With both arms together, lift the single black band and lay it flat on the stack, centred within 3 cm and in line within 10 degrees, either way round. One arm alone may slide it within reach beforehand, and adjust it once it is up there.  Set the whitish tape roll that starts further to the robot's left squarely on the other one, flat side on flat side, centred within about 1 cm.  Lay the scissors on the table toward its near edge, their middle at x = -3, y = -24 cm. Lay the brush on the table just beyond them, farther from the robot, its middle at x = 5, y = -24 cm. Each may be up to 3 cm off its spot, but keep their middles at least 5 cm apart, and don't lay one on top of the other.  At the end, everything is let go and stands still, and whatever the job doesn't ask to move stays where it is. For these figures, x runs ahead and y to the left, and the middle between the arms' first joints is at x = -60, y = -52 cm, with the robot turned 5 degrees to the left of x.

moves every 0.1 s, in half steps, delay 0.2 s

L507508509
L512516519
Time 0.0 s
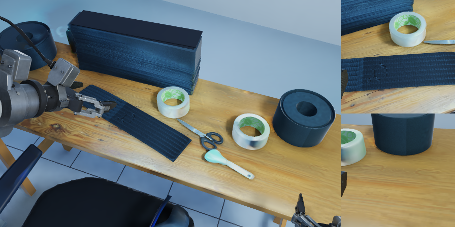C549 R589665330522525594597501477101e594679175 L464632377548560564581499441101e367577262

L526536542502500500490e534468547
L538550561502500500490e548462570
L544572568498500502483
L549574576500500500488
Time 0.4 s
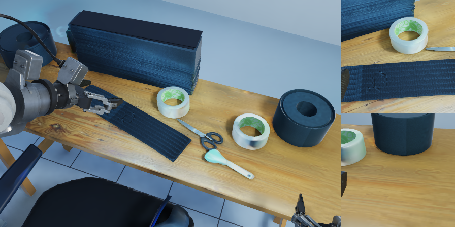C549 R589665330522525594597501477101e594679175 L468635383548558565581499441096e371575268

L551576578500500500484
L551576578500500500489
L549574580500500500484
L549576580500500500489
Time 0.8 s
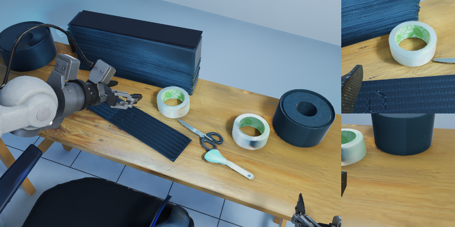C549 R589665330522525594597501477101e594679175 L478649399549558566581499441077e384571287

L550574582502500500485
L549572580502500500489
L545568576500500500486
L543562572502500500490
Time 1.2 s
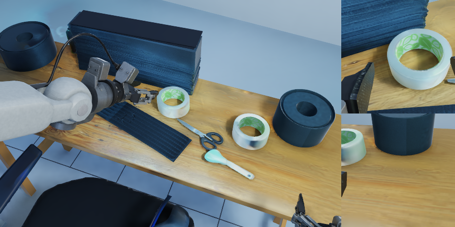C549 R589665330522525594597501477101e594679175 L488661413549557566581499441062e399574303

L529542554502498500491
L517528533500498500495
L510510517
L505504506
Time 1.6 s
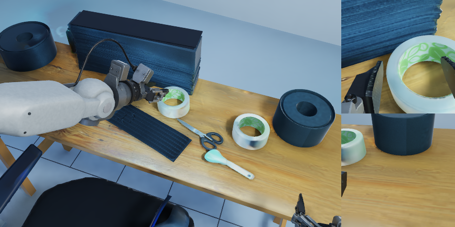C549 R589665330522525594597501477101e594679175 L497674427549556567581499441047e413582315

hold
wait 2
L503508510
L504518520
L505538530500500500495
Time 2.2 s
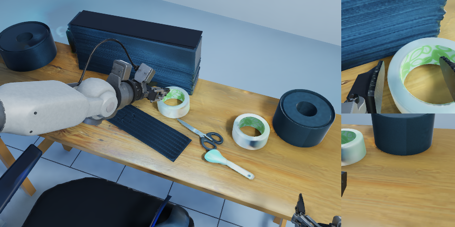C549 R589665330522525594597501477101e594679175 L497675428549556567581499441045e416584316

L505550536500500502495
L502552526
L504542518
L503528510
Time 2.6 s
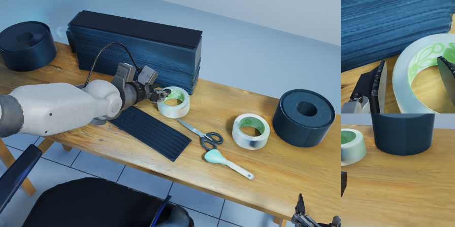C549 R589665330522525594597501477101e594679175 L499683434549556566581500441042e420590320

L502518504
L500508502502500498460
L500502500500500498460
L498502500500500500472
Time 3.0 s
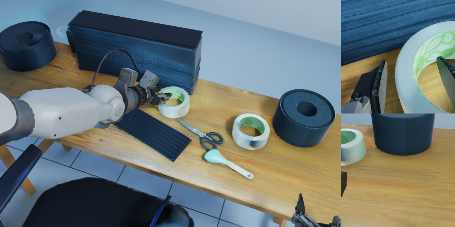C549 R589665330522525594597501477101e594679175 L499688435549556567581500441035e423594321

L496502500500500502481
L496502500500500500482
L496502500500500500482
hold
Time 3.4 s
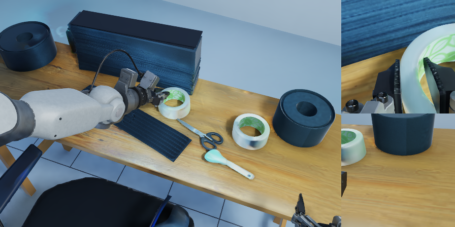C549 R589665330522525594597501477101e594679175 L500688435550556567581499441019e423594322

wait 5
L504488496
L507476491
L528448473
L547426460
L573430437
L585444422
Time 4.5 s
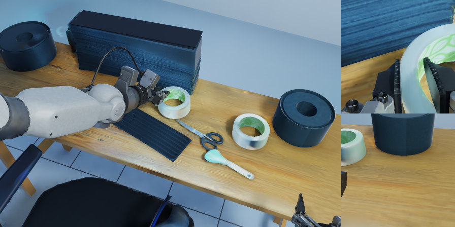C549 R589665330522525594597501477101e594679175 L501683432548557567581500442019e422590320

L600460407
L604462402
L603466400
L601466400
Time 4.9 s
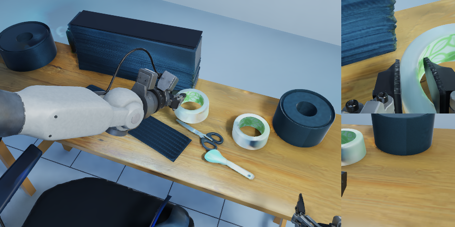C549 R589665330522525594597501477101e594679175 L515674418548556568582500442019e423580317

L600466405
L598466409
L593474437
L587480466
